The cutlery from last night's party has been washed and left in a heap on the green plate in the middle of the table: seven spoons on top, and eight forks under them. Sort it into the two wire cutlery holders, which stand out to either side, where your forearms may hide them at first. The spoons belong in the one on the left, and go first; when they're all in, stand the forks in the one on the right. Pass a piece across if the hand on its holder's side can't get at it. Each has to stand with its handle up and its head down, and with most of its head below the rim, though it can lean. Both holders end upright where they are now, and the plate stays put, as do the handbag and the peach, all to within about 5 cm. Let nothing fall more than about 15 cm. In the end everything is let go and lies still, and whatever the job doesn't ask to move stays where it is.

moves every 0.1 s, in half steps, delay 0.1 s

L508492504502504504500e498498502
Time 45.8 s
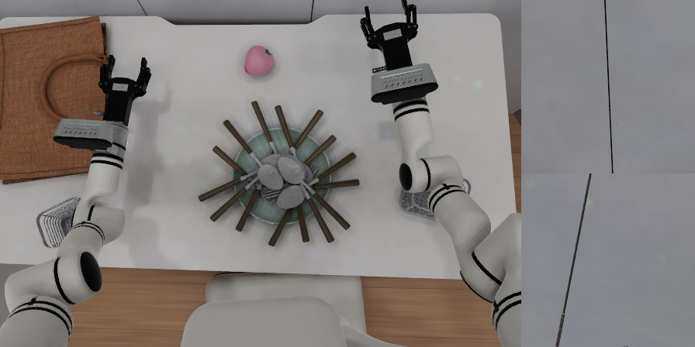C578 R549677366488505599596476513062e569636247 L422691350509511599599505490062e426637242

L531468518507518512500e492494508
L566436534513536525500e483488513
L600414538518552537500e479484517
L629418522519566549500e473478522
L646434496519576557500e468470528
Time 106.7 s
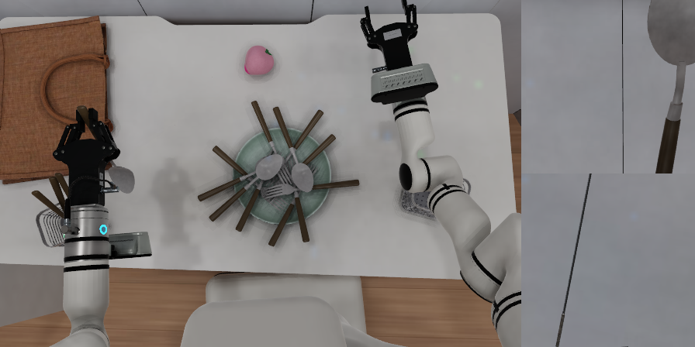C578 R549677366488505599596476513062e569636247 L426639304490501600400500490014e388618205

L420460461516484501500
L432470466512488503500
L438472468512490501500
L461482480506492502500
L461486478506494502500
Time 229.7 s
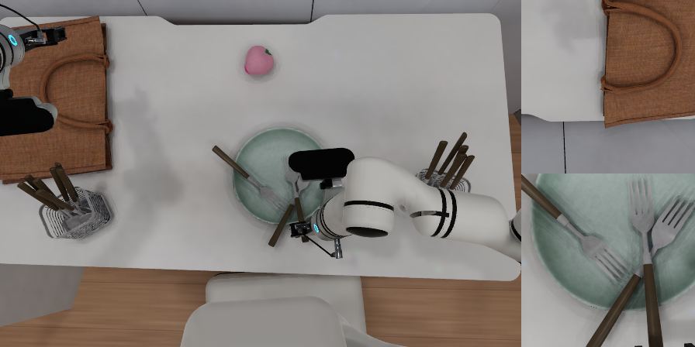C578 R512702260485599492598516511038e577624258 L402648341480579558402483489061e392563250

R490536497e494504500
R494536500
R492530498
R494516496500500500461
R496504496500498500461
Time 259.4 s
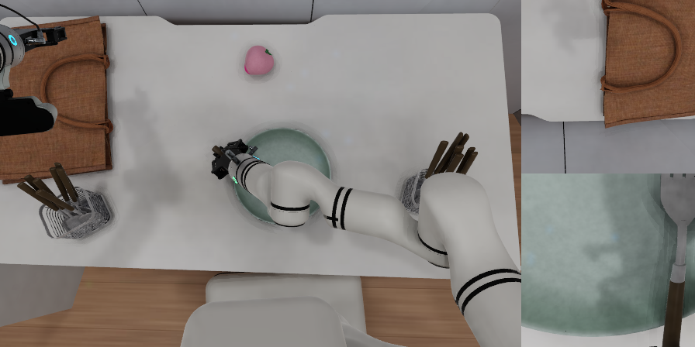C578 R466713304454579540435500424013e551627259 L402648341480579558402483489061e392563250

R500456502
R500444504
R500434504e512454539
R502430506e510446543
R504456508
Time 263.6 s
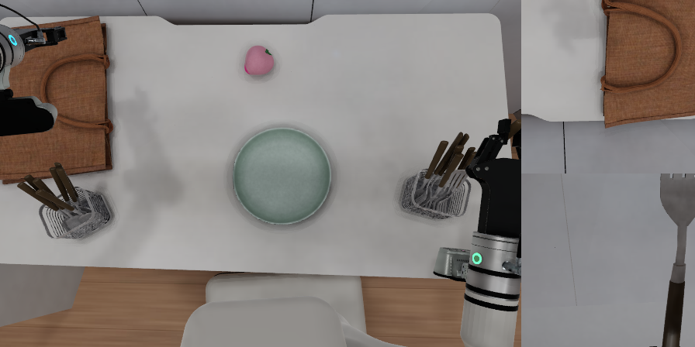C578 R573625291515484598401497514014e601620184 L402648341480579558402483489061e392563250

R539538488498510498500
R516544495
R504560498
R502570500
R500542500
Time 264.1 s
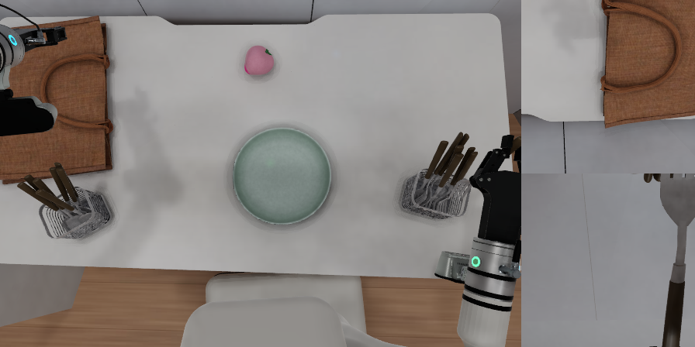C578 R579639290519485597402497519014e599622183 L402648341480579558402483489061e392563250

R496542498
R496558496
R496572498
R494568494
R493568490
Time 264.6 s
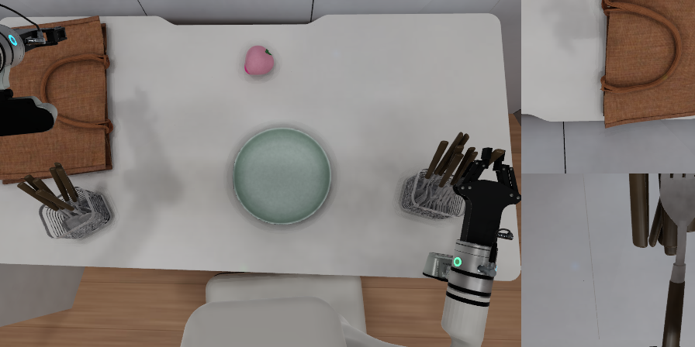C578 R579654289519485597402497519014e594629187 L402648341480579558402483489061e392563250

R492542494
R494532498
R496538496
R496540496
R494532500
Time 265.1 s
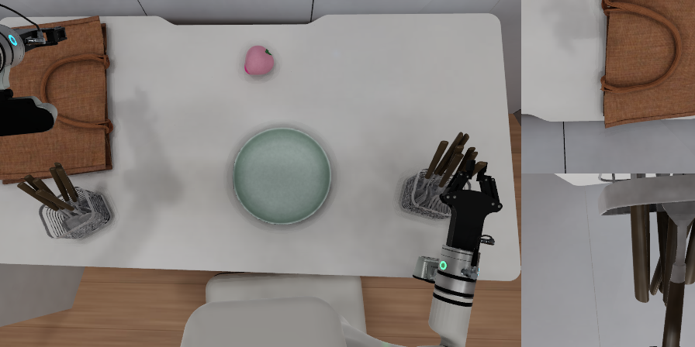C578 R579666287520485597402497519014e588635190 L402648341480579558402483489061e392563250

R494516500500500500514
R496502500500500500513
R498498500500500500509
hold
hold
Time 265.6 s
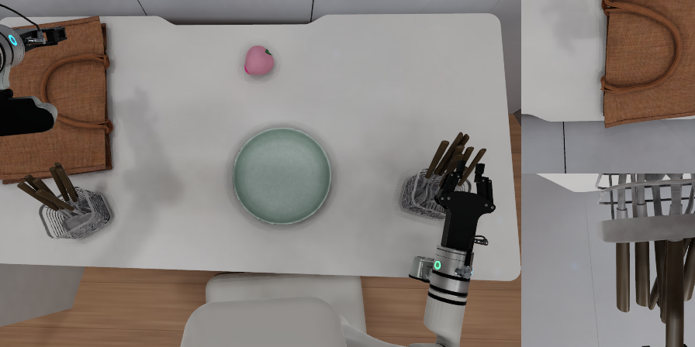C578 R578669287519485597402498519026e586636192 L402648341480579558402483489061e392563250

hold
hold
R500474500
R500448500
R502430498
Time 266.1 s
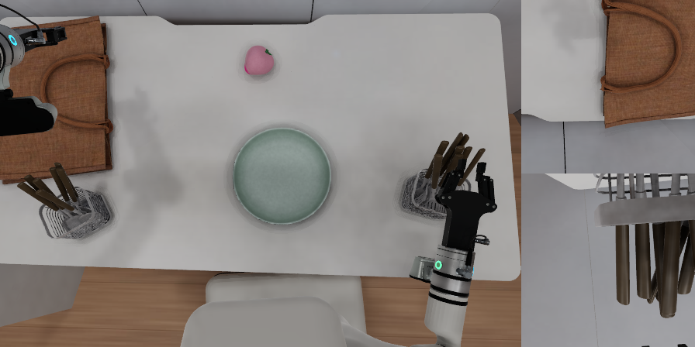C578 R578666287519485597402498519026e587635190 L402648341480579558402483489061e392563250

R502426498
R498430474500500502536
R493434450500500502536
R493456452500500502523
R498476464500500500506e490474457
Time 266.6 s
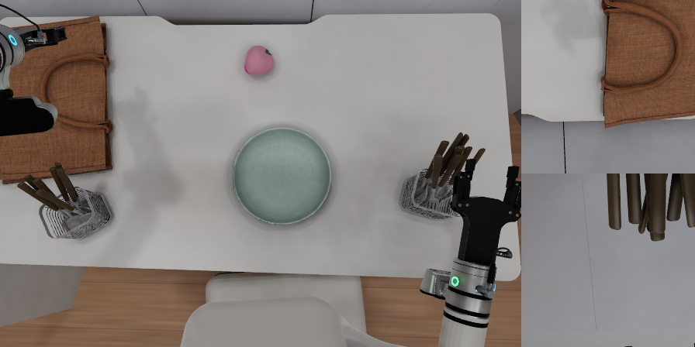C578 R577648281519485597402497519058e594625181 L402648341480579558402483489061e392563250

R498488474e484480463
R501492478
R499490484
R499492486
R499492486
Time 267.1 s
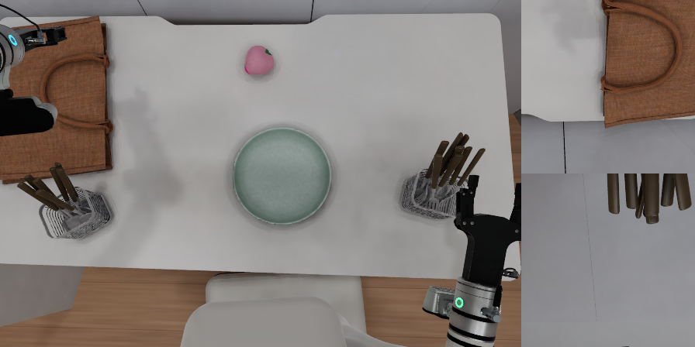C578 R576644275519485597402498519061e592621174 L402648341480579558402483489061e392563250

R499492486e487488477
R499492488e483488475
R503498490
R500498496
hold
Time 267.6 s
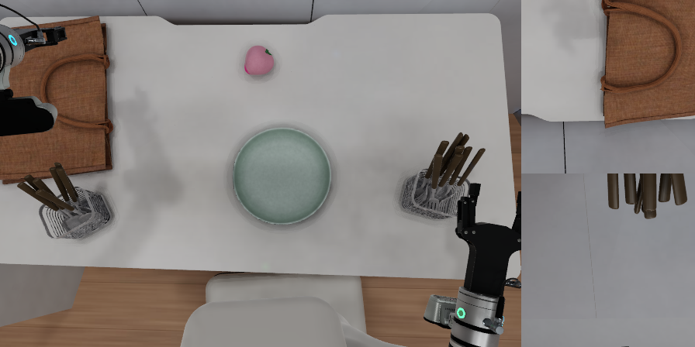C578 R575643273519485597402498519061e590618171 L402648341480579558402483489061e392563250

hold
hold
hold
hold
hold
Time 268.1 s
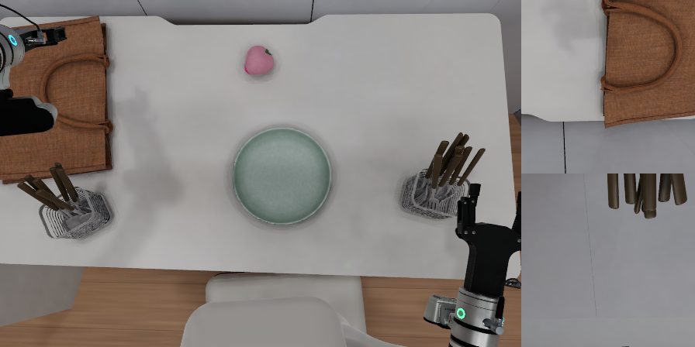C578 R575643273519485597402498519061e590618171 L402648341480579558402483489061e392563250

hold
hold
hold
hold
hold
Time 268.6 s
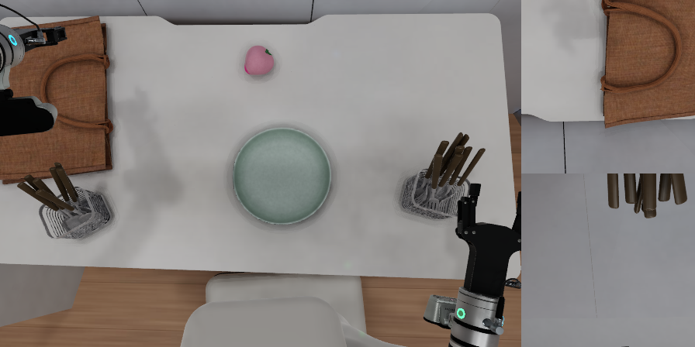C578 R575643273519485597402498519061e590618171 L402648341480579558402483489061e392563250

hold
hold
hold
hold
hold
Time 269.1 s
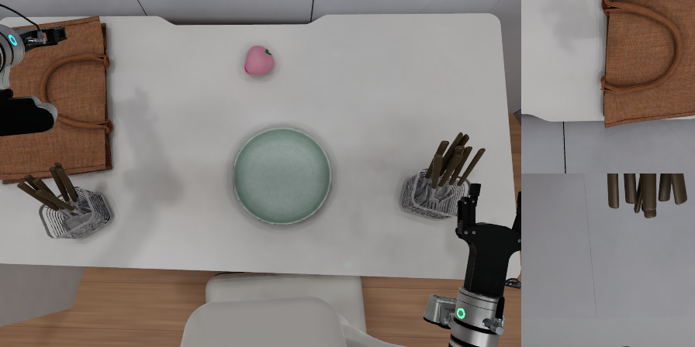C578 R575643273519485597402498519061e590618171 L402648341480579558402483489061e392563250

done
